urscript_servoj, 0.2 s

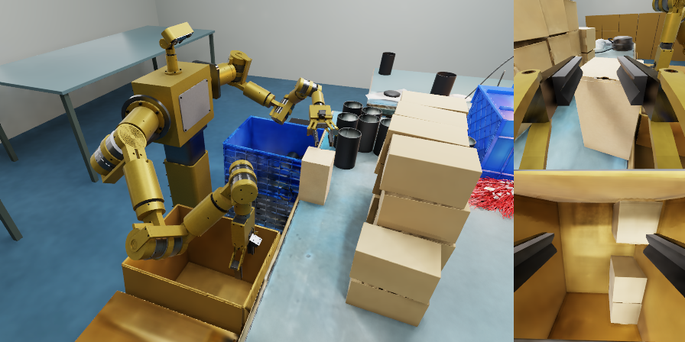R joints -48 41 86 -99 56 134 28, 433 -464 -91, 0 0 -100, -1 -100 0, 91. L joints 20 82 -48 -70 -75 43 23, 587 -78 196, 27 -95 -14, -96 -27 -3, 40. Camera 695 -1071 736, -28 78 -56, 94 34 0
servoj([-0.8314, 0.7098, 1.4934, -1.7261, 0.9857, 2.3430, 0.4871]) # right
rq_move(0) # right
servoj([0.3527, 1.4269, -0.8423, -1.2302, -1.3125, 0.7558, 0.4004]) # left
rq_move(144) # left

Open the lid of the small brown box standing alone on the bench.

servoj([-0.8397, 0.7050, 1.4987, -1.7329, 0.9917, 2.3424, 0.4891]) # right
servoj([0.2961, 1.4030, -0.8227, -1.2284, -1.3087, 0.8369, 0.3596]) # left
rq_move(143) # left
